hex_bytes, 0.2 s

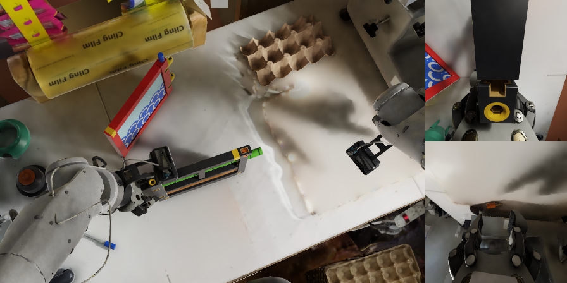R 416 1007 354, 28 93 22, -58 -1 81, 56. L -131 993 199, 43 89 17, 36 0 -93, 19. Camera 1063, 0 95 30, 100 0 0

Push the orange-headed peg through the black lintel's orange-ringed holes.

7D87F981881D7E77FE866800800800800800800F6E
